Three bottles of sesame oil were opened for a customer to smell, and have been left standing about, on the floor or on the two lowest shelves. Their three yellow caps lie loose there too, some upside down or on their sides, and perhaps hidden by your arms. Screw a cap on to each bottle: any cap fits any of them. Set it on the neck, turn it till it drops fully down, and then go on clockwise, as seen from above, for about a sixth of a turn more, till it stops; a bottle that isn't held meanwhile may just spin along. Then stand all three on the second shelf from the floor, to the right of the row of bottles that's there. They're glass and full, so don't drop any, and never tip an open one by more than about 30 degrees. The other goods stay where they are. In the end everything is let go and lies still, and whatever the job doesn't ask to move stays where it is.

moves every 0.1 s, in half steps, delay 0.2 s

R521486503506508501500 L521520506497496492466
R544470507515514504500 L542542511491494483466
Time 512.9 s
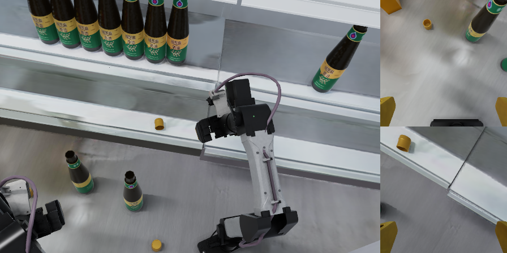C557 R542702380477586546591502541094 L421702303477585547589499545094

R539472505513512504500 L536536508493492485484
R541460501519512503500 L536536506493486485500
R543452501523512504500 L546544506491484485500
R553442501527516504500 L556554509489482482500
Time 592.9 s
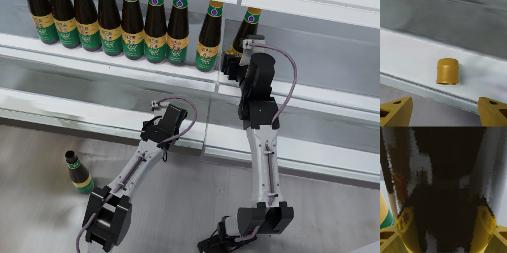C557 R553660421492515599600501508063 L492736398486571569598500521060

R504488497
R503484495506502499500
R503484493
R504480465 L501514516
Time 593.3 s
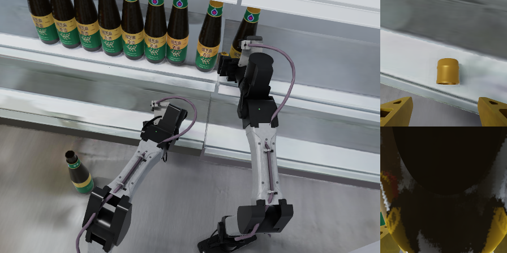C557 R553663422491518598600501509078 L492736398486571569598500521060

R508478438 L502528534
R510478415 L500542545
R509476413506502499500 L493548544
R508484426 L488538537
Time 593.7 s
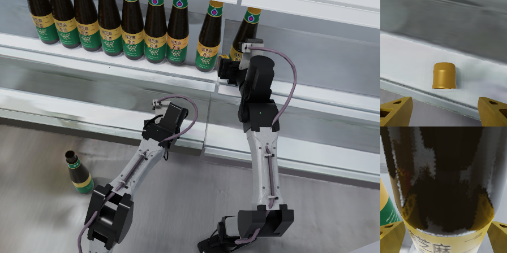C557 R553663417491518598600501509078 L494738401486571569598499521060

R507496446 L481524534
R505504461 L479516530
R504506467 L480514528
R505504471 L484514523
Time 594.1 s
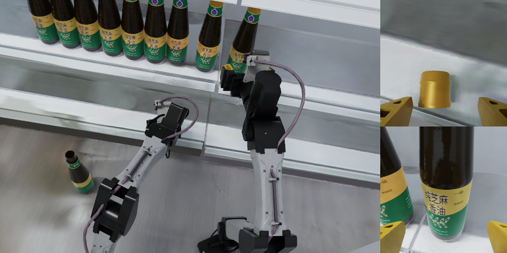C557 R554659405491515598600501509078 L494745406487572568598499520060

R505500473 L483514521
R506500475 L483512519
R504502475 L483512519
R504502477 L483512519
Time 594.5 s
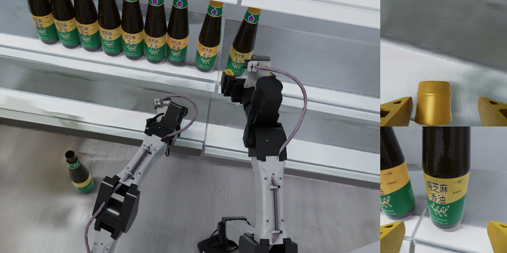C557 R554660401491515598600501509078 L494747408487572568598499520060

R504500477 L483512519
R503500483 L482510515
R504502489 L482506513
R505504493 L484502511
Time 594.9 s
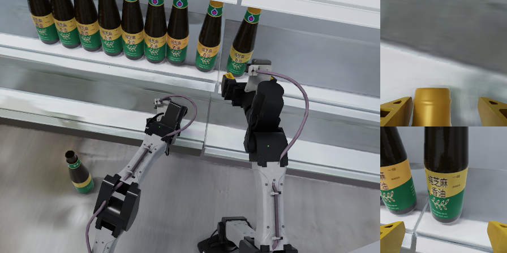C557 R554660398491515598600501509078 L494749409487572568598499520060

R503504495 L484502511
R503502495 L484502511
R503500495 L483504509
R503500495 L485504507
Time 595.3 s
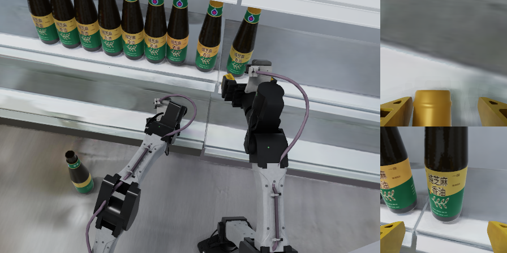C557 R554660398491516598600501509078 L494749410487571569598499520060

R501500496 L492504503
L498504500
hold
hold
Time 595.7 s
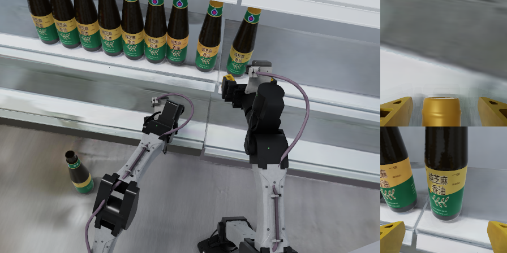C557 R555660397491516598600501509078 L492749411486571569598499520060

hold
hold
R502500502500502500515 L500500500500500500460
R502500502500502500515 L500500500500500500460
R500500502500500500508 L500500500500500500461
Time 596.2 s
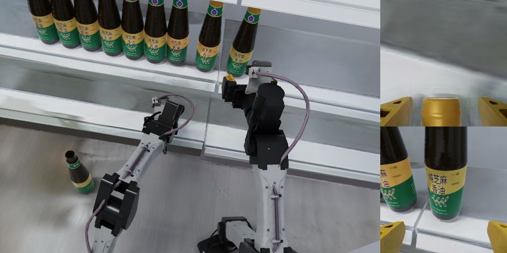C557 R555660397491516598600501509082 L492749411486571569598499520050

L500502500500500500469
L500500500500500500469
L500502498500500500469
R481512493500494500500 L482480499498498500490
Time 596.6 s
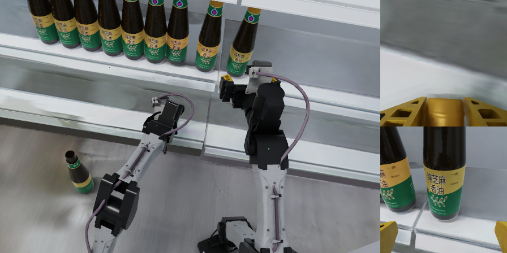C557 R555660397492516598600500508093 L492749411486571569598499520032

R463522484500488500500 L464460500498496500490
R452528478500484500500 L439446500500492498490
R453524474502484500500 L423440503504490497490
R457522475504484499500 L420438497504490497490
R456526477502484500500 L421426491505490495490
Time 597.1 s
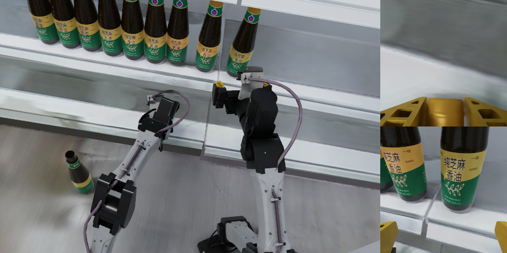C557 R548666395484518597599500516093 L484748411483574565597501524032

R452530478502482500500 L423416487507490495490
R448534479502482500500 L420412483509490494490
R465522484502488500500 L442426483508494497490
R467522485502488500500 L441440478506494497490
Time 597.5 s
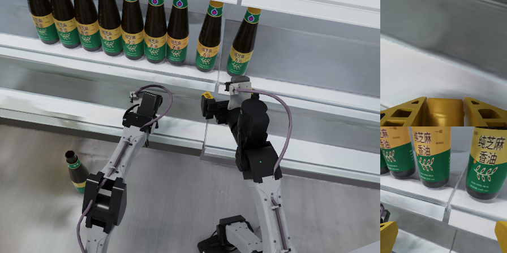C557 R539672391474518595596500527093 L470743411480574564595500531032

R463526484502488500500 L438450470502494498490
R454536479502484498500 L423452466501492496490
R467524485502488500500 L438450472504492497490
R469524487502488500500 L440446470504492497490
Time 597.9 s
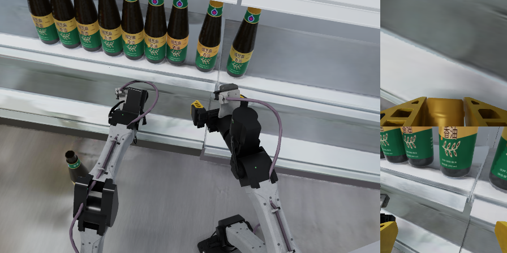C557 R533677389467518593594499534093 L462740410478575563594499534032

R463526484502486500500 L439450464504492497490
R452536480502482498500 L430450459503492495490
R465526486502488500500 L442452467504492497490
R467526487502488500500 L441452465506492497490
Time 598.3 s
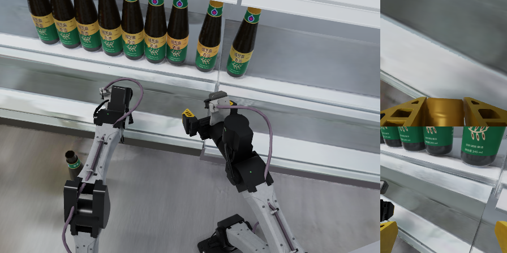C557 R527682387459519589591499542093 L450738407475576561592498540032

R463528486502488500500 L442456459504492497490
R455538483502484500500 L433454453504492497490
R467528487500488500500 L445454463506492497490
R467528487500488500500 L444454459506492497490
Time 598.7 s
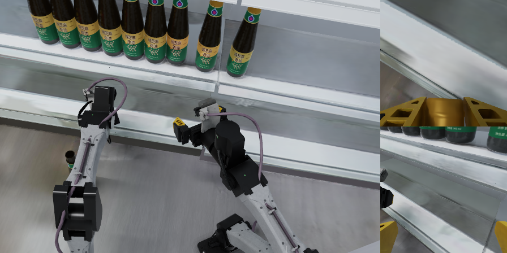C557 R519689384451519585586498550093 L438735402473576559589497546032

R461528486502486500500 L445460453504492497490
R452538482500484500500 L434462446504490497490
R467530487500488498500 L450462456506492499490
R466530490500488500500 L450462456506492499490
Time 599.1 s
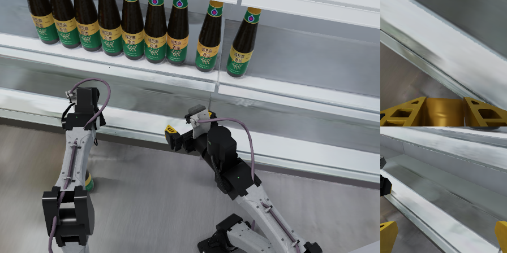C557 R512696382444520581582498557093 L427733397470577557586495551032

R460532489502488500500 L449464452508492499490
R451544484500484498500 L438466446508490499490
R466534490498488498500 L452466455506492499490
R466534492498490498500 L453470453508492501490
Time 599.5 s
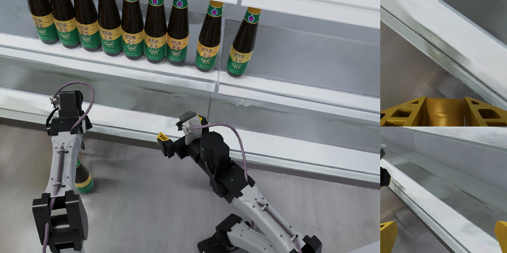C557 R506700379438518577578498563093 L417733391468577555582494557032

R458538489498486500500 L454476447508492501490
R449548484498482498500 L444480434506490499490
R463540488498488498500 L457474449506492501490
R461540486498486498500 L466482445506492501490
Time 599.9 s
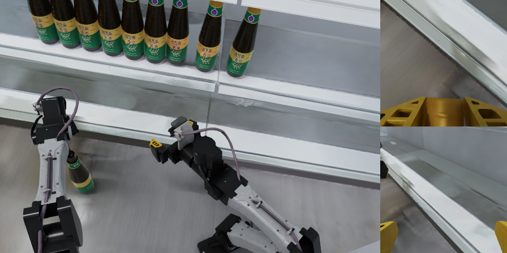C557 R501705378435519573574498567093 L409733385465576554579493561032

R457542483498484498500 L475492437506492501490
R448546480498482498500 L470500422504488501490
R461538484496486499500 L475490439504490501490
R460538482496486499500 L487496437503490504490
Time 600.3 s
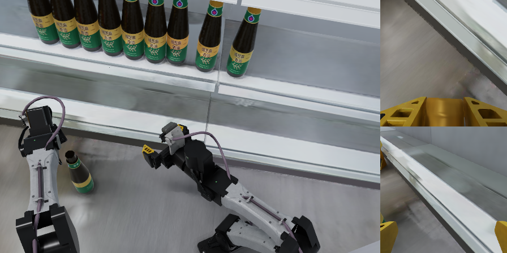C557 R494713377431521569570498571093 L402735377461576552575493566032

R456538479498484500500 L496506432503488504490
R447548475498480498500 L496518416501484504490
R462542480495484497500 L493504434501486504490
R462540478496484499500 L492506432501484504490
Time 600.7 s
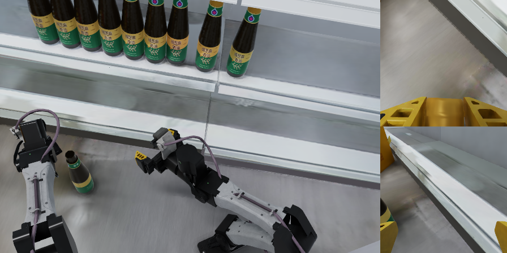C557 R487720375426522564565498576093 L399740366459576550571493570032

R455536475498482502500 L496512428503482506490
R446548469496480499500 L499524411501478506490
R461544474495484497500 L496510432503480504490
R463540474496484499500 L497512434503480506490
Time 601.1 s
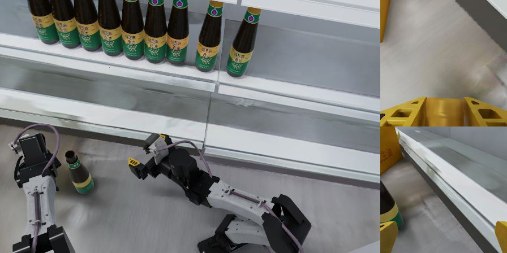C557 R480726373422522559560498580093 L399745355455577546568495574032

R457538473498482500500 L498518429505478505490
R450550466496478499500 L501530413501476506490
R463542472496482499500 L499518433503480506490
R464542470496482499500 L499518435503480506490
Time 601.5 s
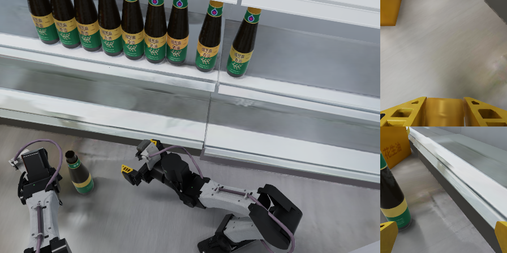C557 R474733370418522553554498584093 L400750345451576542562497578032

R458540469498482500500 L500524431503478508490
R451552464496480499500 L504534416503476508490
R464544470495484497500 L501522433503480506490
R466542469496484499500 L499524433503480506490
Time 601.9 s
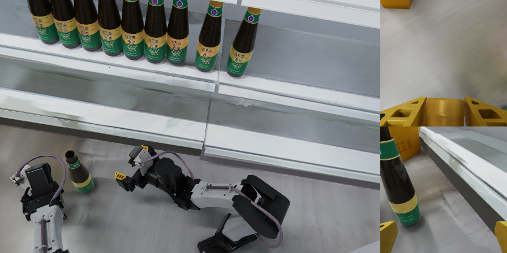C557 R469738367415522548549499587093 L401755337448575539558498582032

R462540468498482502500 L501528433503478508490
R455554463498480498500 L507542420501476508490
R468550467495484497500 L503528437503480506490
R470542469498484498500 L500530441503480508490
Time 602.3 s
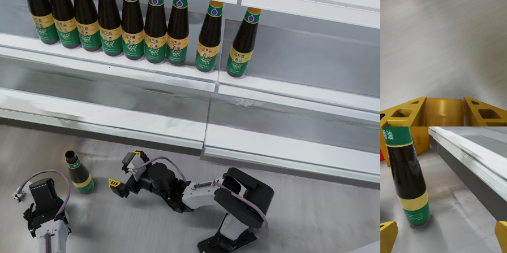C557 R462745363412522542543499591093 L403763326443574535551499586032

R471534471498484500500 L499532447505482507490
R471540471498484498500 L504540440501482506490
R473534472498486500500 L503534447501484504490
R478518477498488502500 L500518462503486506490
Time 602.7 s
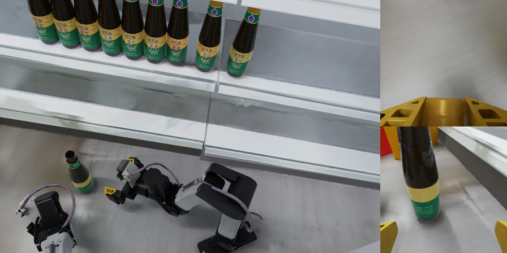C557 R459751360410523537538500592093 L403769320440573533547499588032

R478516479498488500500 L499514470503488506490
R479512481498490502500 L500514474503488506490
R477510482498490502500 L500518474503488504490
R479508483499490504500 L500518476500490502490
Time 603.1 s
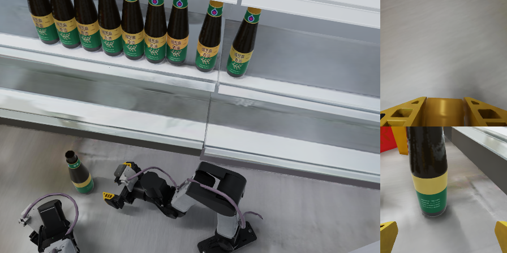C557 R457756358409524534535500594093 L404773316438572531544500590032

R477504486501490504500 L502522475498492502490
R477504486501490504500 L502522475498492502490
R477504486501490504500 L502522473498490502490
R478500488501492504500 L502518473498490502490
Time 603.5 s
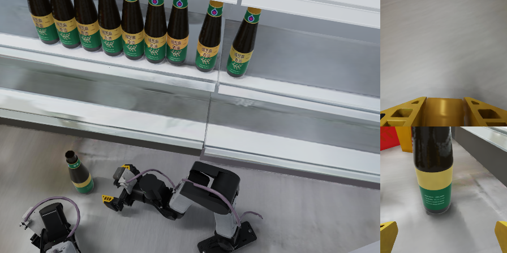C557 R456758356409525532533500594093 L404775315437571531543499590032

R478498488499492504500 L500512478498492502490
R478492490501492506500 L501506482500492502490
R481490493501494506500 L499504484500492502490
R481488493501494506500 L499504484500492500490
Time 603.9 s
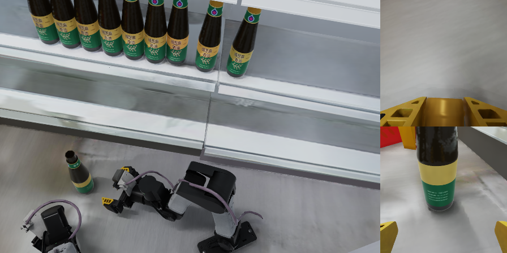C557 R455760355408525531532500595093 L405777314436571530542499591032

R481488493501494504500 L499504484500494500490
R481490493501494504500 L500502486
R485490494501494504500 L498500490
R491498495 L497496496
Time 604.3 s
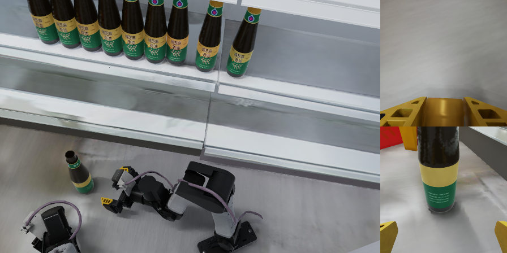C557 R454759355408524530531500595093 L405779312436572528540500592032

R495498497 L500496500
hold
hold
hold
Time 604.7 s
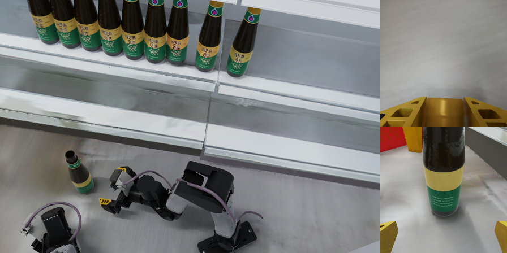C557 R453759354407524528529501596093 L404778312435571528539499592032

hold
L502500500498500500523
L500500500498500500523
L500500502500500502519
hold
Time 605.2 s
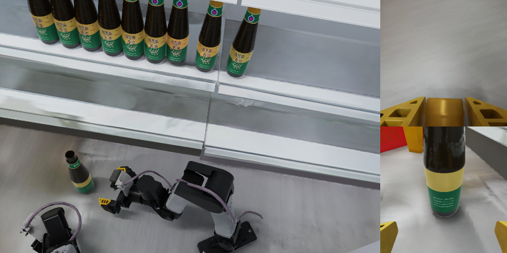C557 R453759354407523528529501596093 L404778311435571527539500592053

hold
hold
R485498505 L500502502494502491500
R467496508501500504500 L501506504489502482500
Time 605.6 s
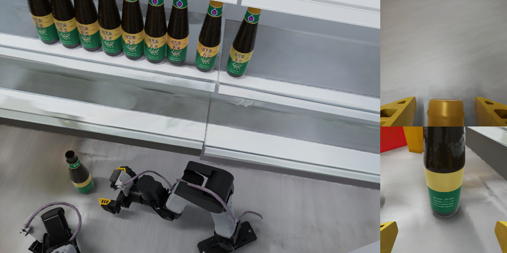C557 R453759354407523528529501596093 L404778311435571527538500592054

R451502512 L500500512487502470500
R449514513500502502500 L494488525492502465500
R442518518501502504500 L496486527493502459500
R443520522 L500488526493504457500
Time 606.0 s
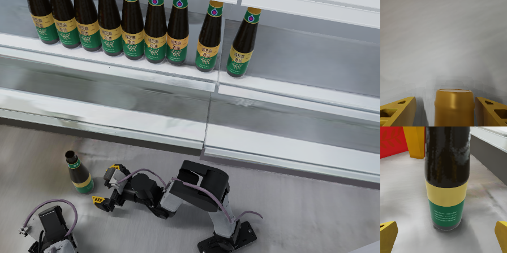C557 R445758356406520527528500596093 L406779308445582517537506593054

R461516519 L500490526499504468500
R466512516498504502500 L500490526501506469500
R468516516 L504494522497506468500
R468520516 L501494520497506470500
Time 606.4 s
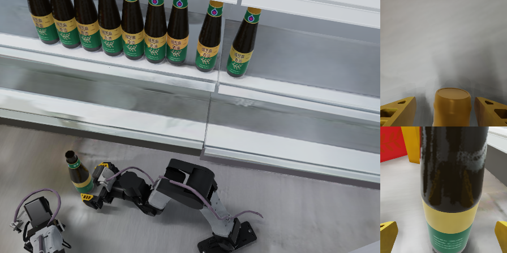C557 R437759358405517527527500596093 L407778308460591510536506593054

R482514513 L498492523501506480500
R486514511 L497492521501506480500
R486516511 L499494518498506478500
R486518511497504496500 L497496517498504478500
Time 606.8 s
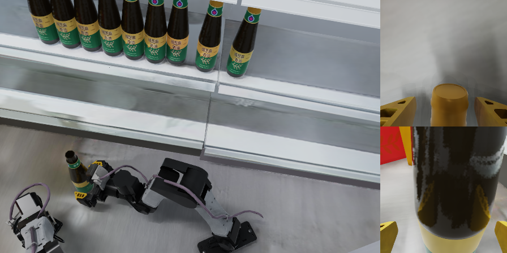C557 R431759360405515526527500596093 L408777308472596505537506593054

R488518512498506498500 L497496517501504480500
R488516512498506498500 L497494517501504482500
R491516510497506496500 L499494516495504472500
R495512509497506496500 L501496516491504461500
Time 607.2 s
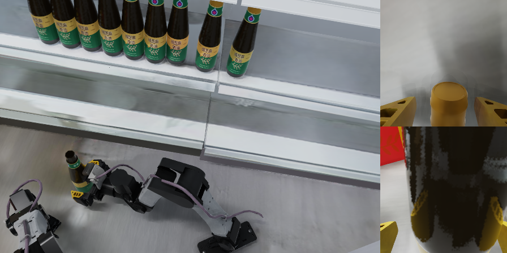C557 R428760360405515526527500596093 L409777308483598500537507593054

R501514508497506496500 L499498518490504455500
R504514510497506496500 L500498522492504453500
R503516508497506496500 L500500522492504453500
R504516510497506496500 L500502522492502453500
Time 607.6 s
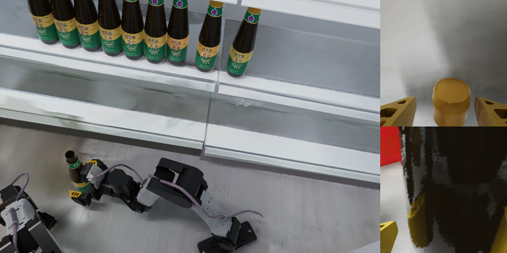C557 R427760360405514526527500596093 L410776307505599488538510592054

R503514508497504496500 L499502520492502455500
R503506506 L499502520494500454500
L499502520497500460500
L499504518498500464500
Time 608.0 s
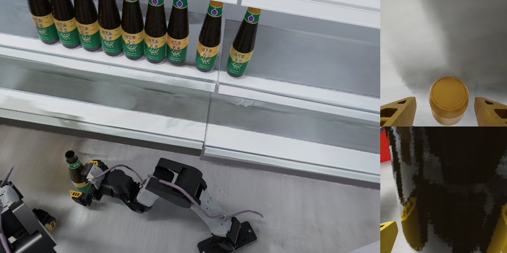C557 R427762361405516528528500596093 L411775307526594477540511591054

L499502518504500475500
L497504517508498486500
L498500514509498490500
L500498512507498493500
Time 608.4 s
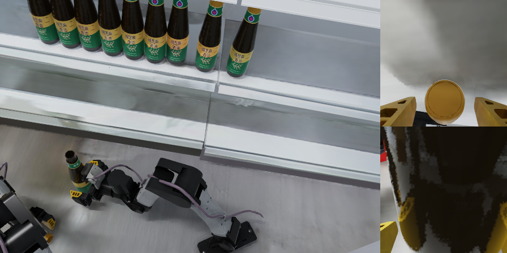C557 R428762361405517528529500596093 L412774308540587472542510590054

L498500511507498493500
L500500510507498493500
L499500508505498493500
L501500506
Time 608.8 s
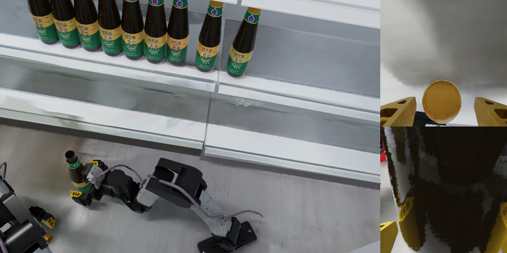C557 R428762361405517528529500596093 L411774309541587474542508591054

hold
hold
hold
hold
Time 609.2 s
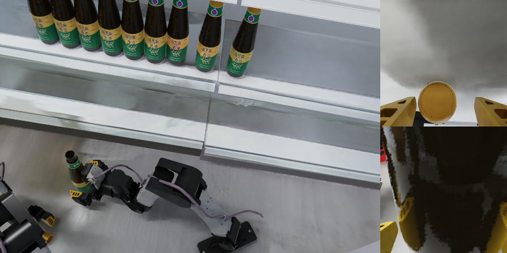C557 R428762361405517528529500596093 L412774310543587476541505591054

R500498498500500502460 L500500498500500500460
R500498498500500502460 L500502498500500500460
R500500500500500500460 L500500498500500500468
R500500500500500500460 L500502498500500500468
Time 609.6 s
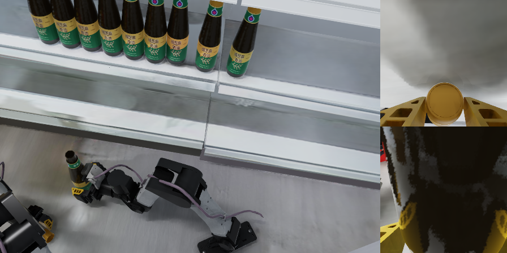C557 R428762361406517529529500596067 L411774309544587476541505591033

R500498498500500500460 L502500500500500500468
R500500498500500500460 L502500500
R502482500 L505474507501502508490
R504466501 L509446515504504513490
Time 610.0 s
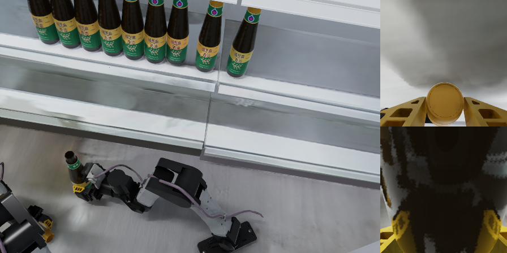C557 R428762362406517529529500596061 L411774309544587476541505591033

R517454505506498501490 L515424526512506524490
R528444509511498504490 L519408539518508535490
R530444507513496506490 L520424533516506532490
R545442515521496506490 L529434526516504532490
R561440522530496507490 L536440522516504534490
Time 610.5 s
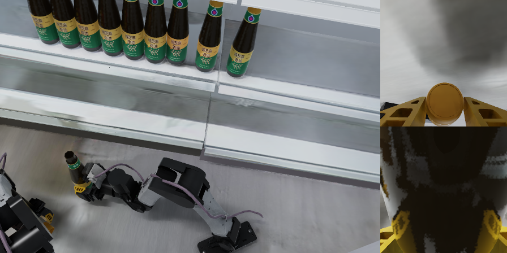C557 R430762361406520528529500596061 L413765314534592481544502590033

R552440520528496509490 L531450517513502528490
R556440521532494509490 L534442521520502531490
R562438518536494510490 L538444518522502535490
R548440510532494509490 L533456513517500528490
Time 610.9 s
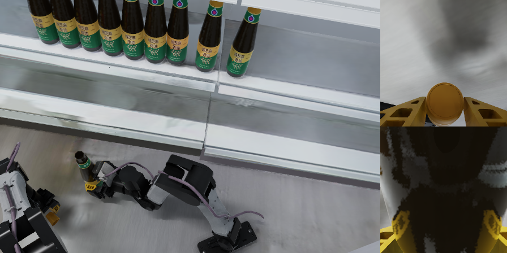C557 R438761365406520529528493596061 L418756319521597490548499588033

R547440512534494508490 L535450512521500529490
R553438511536494510490 L539452512523502530490
R559440510536494510490 L553442513528506536490
R557440513536496508490 L555436513533506537490
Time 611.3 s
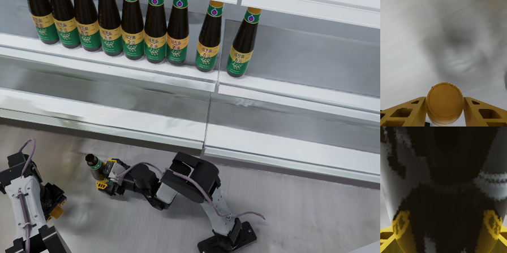C557 R447761367406518530527483595061 L423750322507600502551495586033

R539440505530496509490 L552440507533504537490
R524440500526494510490 L549448504532502535490
R512440498520494513490 L547450502533502537490
R506440497518496513490 L545452500535500537490
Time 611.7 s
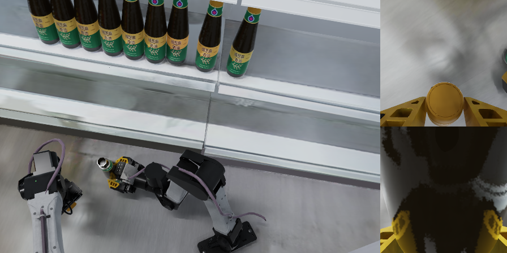C557 R456760370407516532526473592061 L432741327491597521560488579033

R504440497516496513490 L540452499537500536490
R502440500515496514490 L536452498538498534490
R502440500515496514490 L534452498538498534490
R502440500513498514490 L532452499540496534490
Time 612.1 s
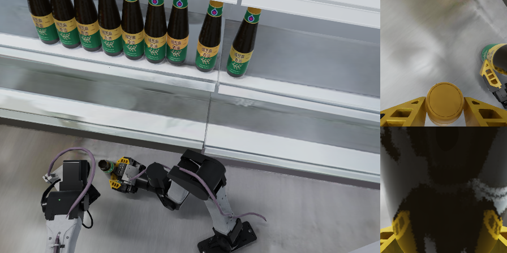C557 R457760369406516531525470592061 L443733330478587544570483570033

R500446500512498512490 L530450497542496533490
R500466500508498509490 L527450493544494533490
R500488500 L527448491546494533490
R502504500 L527448489548494532490
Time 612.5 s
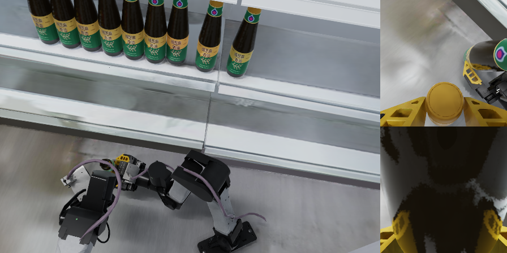C557 R456752370405508530526466590061 L452727332470572563578480560033

R502506500 L526446485548492532490
R500504500 L521446482548492530490
L504456487538488522490
L497460484536488518490
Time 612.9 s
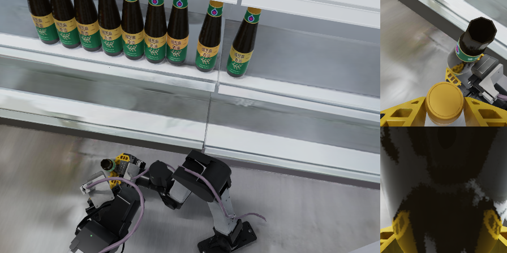C557 R456752369405508530526466591061 L461720332466552578584480550033

L501464482533490517490
L507466481531494515490
L503468483529492513490
L499472484526492510490
